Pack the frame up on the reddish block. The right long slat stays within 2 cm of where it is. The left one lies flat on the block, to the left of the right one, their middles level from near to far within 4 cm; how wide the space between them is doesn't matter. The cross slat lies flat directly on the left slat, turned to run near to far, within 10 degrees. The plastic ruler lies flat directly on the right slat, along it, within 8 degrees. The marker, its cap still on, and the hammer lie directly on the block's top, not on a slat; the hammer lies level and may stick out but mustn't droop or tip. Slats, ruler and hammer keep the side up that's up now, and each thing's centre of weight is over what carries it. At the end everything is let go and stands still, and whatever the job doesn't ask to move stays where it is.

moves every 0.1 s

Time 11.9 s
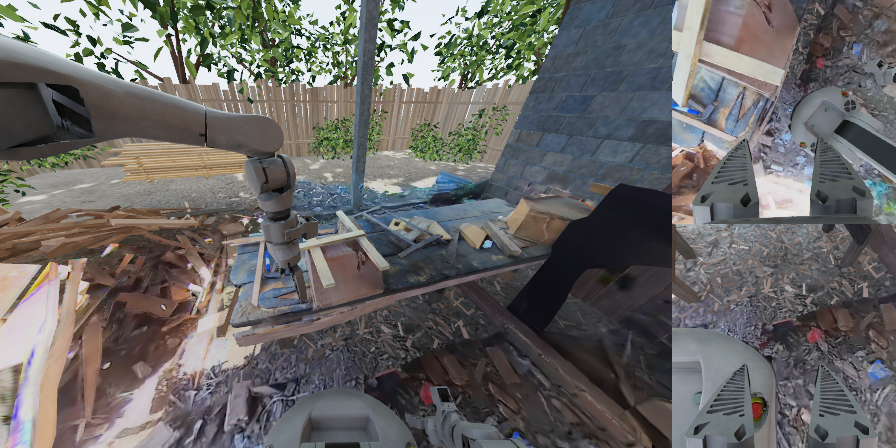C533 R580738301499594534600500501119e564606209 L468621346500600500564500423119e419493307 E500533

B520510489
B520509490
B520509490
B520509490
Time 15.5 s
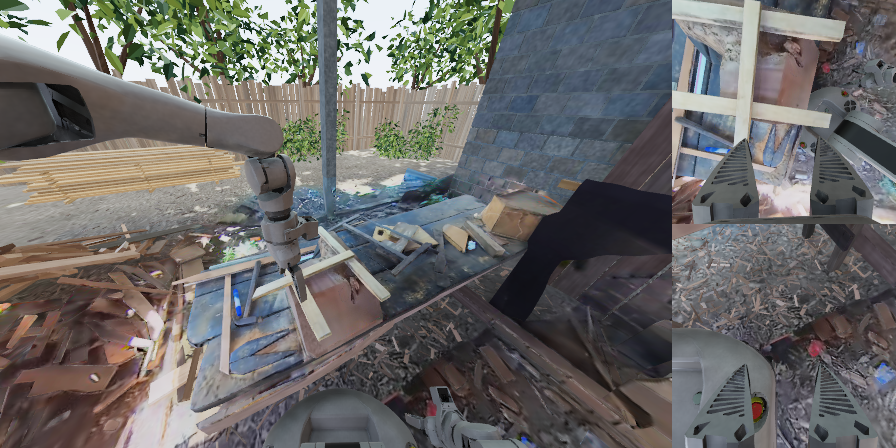C533 R580736296499594534600500501119e563603204 L468618342500600500563500423119e418491303 E500533

B522505490
B522506490
B522506490
B522506489
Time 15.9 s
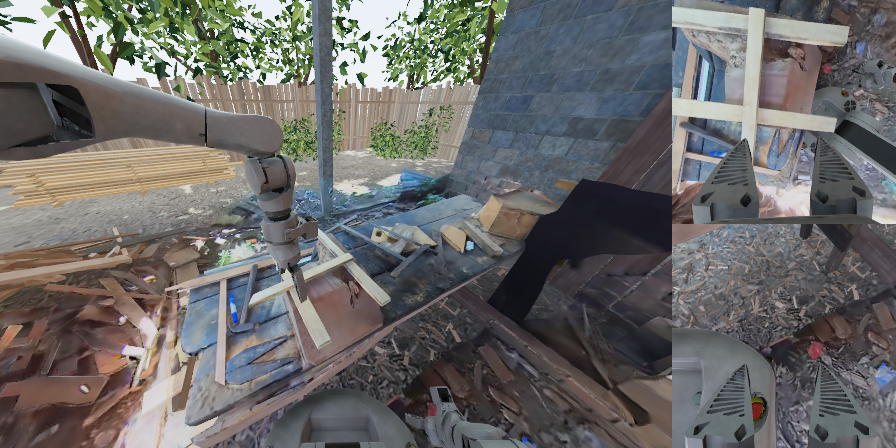C533 R580733297500594534600500500119e562601205 L469616345500600500562500422119e419488306 E500533

B522506490
B522506490
B522506490
B522506490
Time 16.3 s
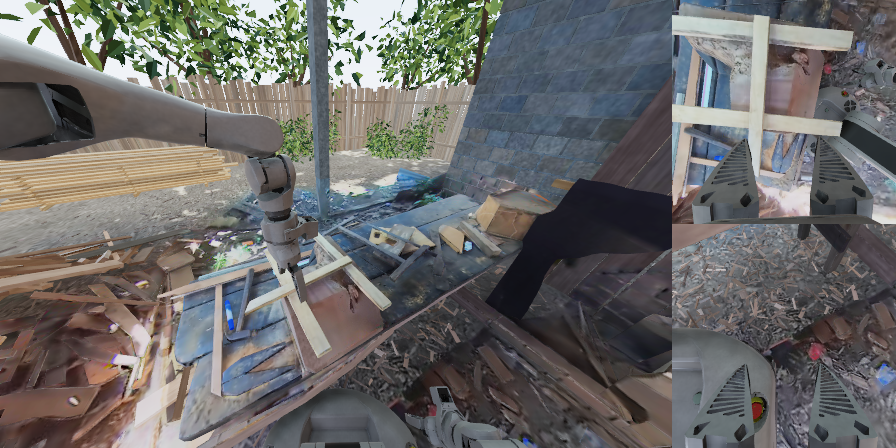C533 R580731297500594534600500499119e561599206 L469614346500600500562500421119e419486307 E500533

B522506490
B522506490
B522506490
B522506490
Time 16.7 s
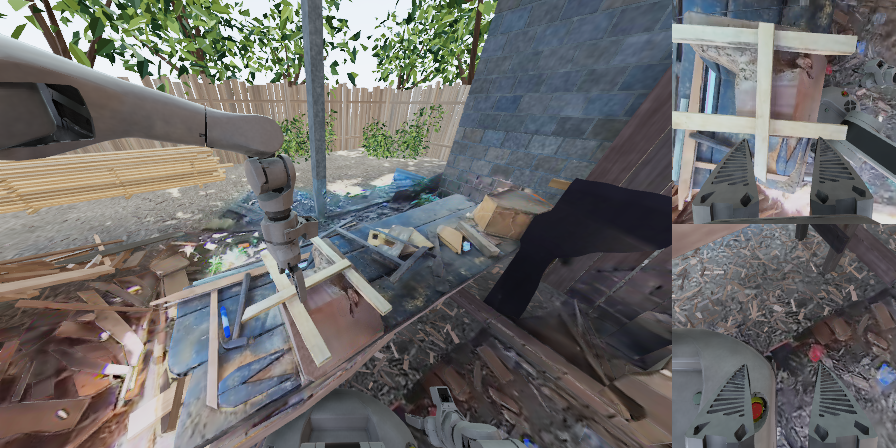C533 R580735298499594534600500501119e563603206 L468618345500600500563500423119e419490305 E500533

B522506490
B521506490
B521506490
B521506490
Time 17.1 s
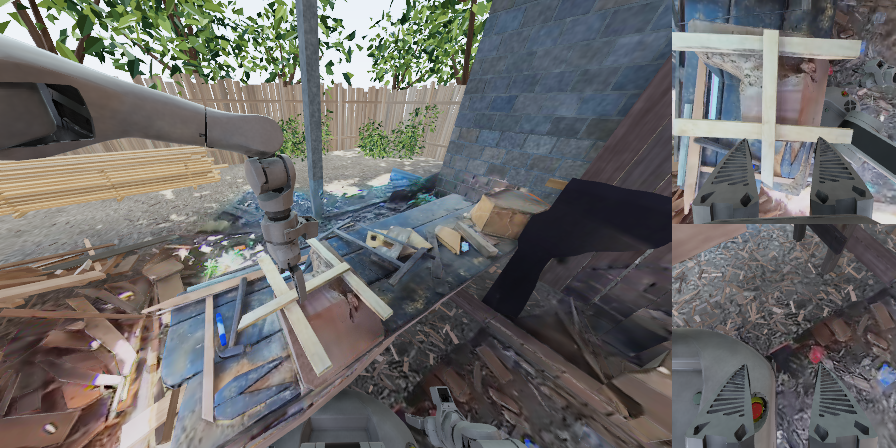C533 R576734294499594534600500501119e559601202 L464616340500600500563500423119e414489300 E500533

B522506490
B522506490
B522506490
B517504493
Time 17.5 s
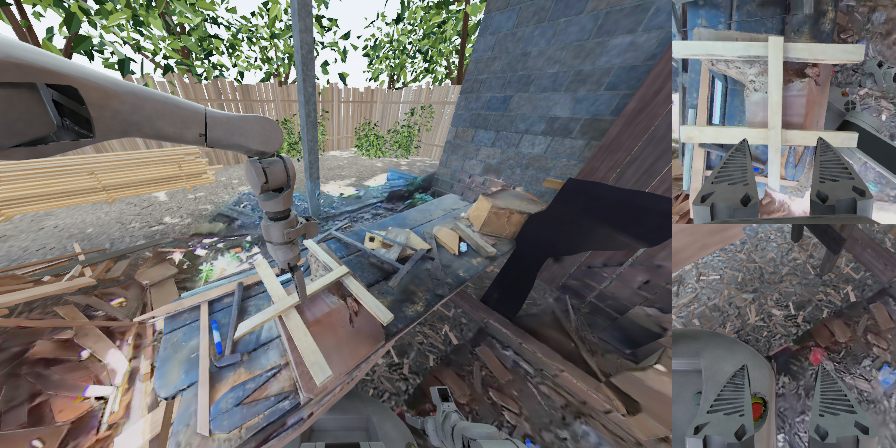C534 R575735294500594534600500500119e558602202 L463618341500600500563500422119e414490301 E500533

B512502495
B508501498
B505500499
hold
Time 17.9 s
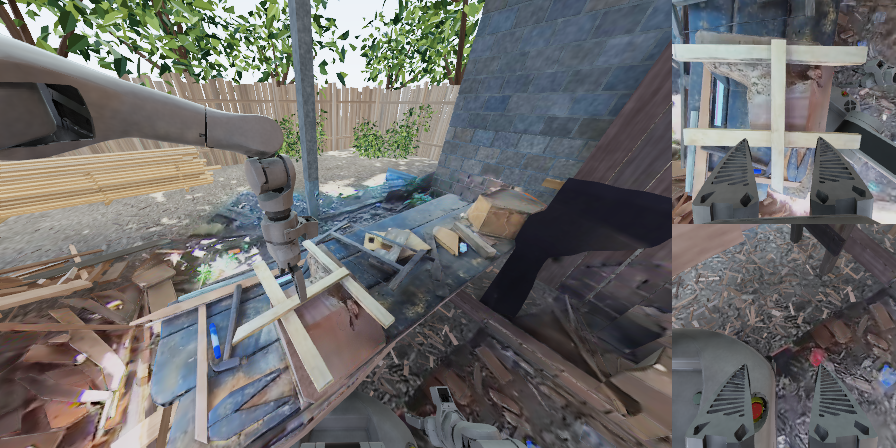C533 R578731299500594534600500500119e561598208 L467614346500600500563500422119e417486307 E500533

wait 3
B507500496
B511500492
B515500488
B517501487
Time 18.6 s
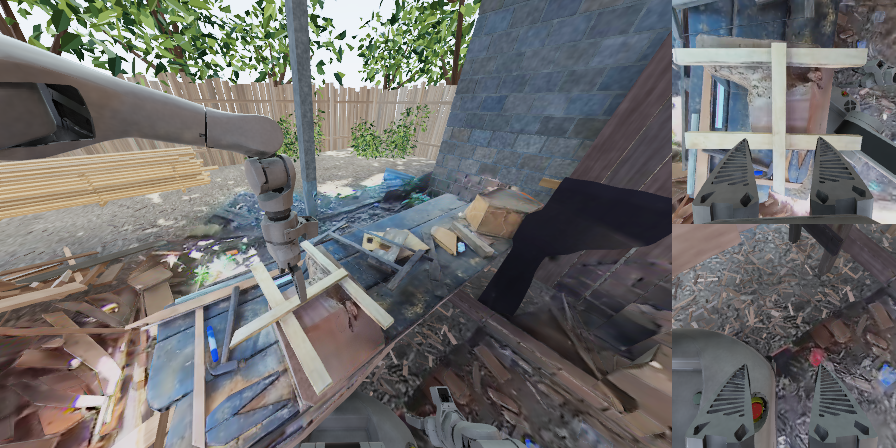C533 R578734292500594534600500501119e561602201 L467617339500600500563500422119e417490299 E500533

B518501487
B514501491
B511500494
B507500497
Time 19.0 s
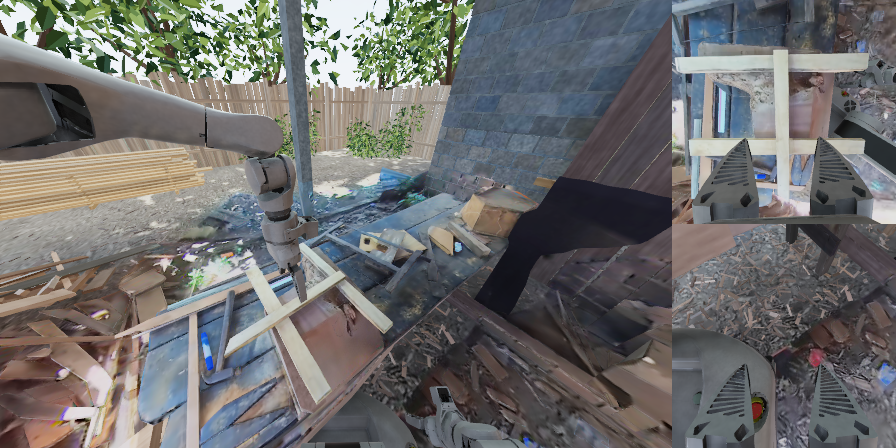C533 R581731300499594534600500502119e565598208 L469613345500600500564500423119e420486305 E500533

hold
hold
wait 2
L503505499e504497501
L508516497e517491503
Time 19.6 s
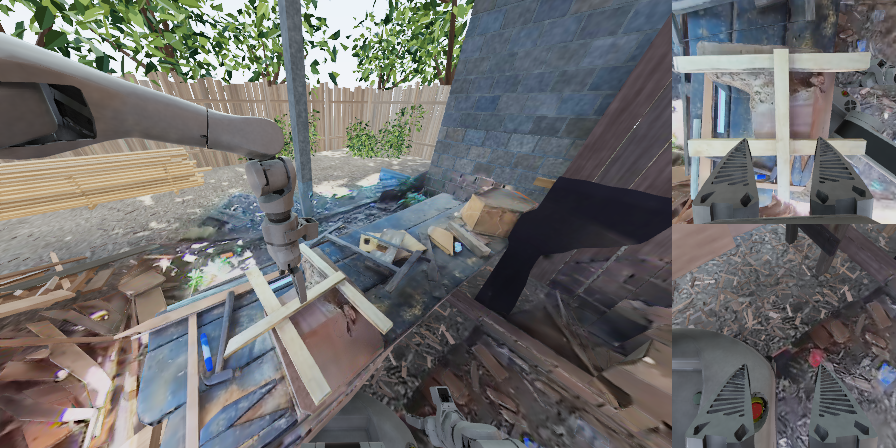C533 R578732298499594534600500501119e561600206 L466617342499600499564500423119e419486304 E500533

L510525496500500499500e530484503
L505527502e538480501
L499520508e537481499
L497511510503501501500e526487498
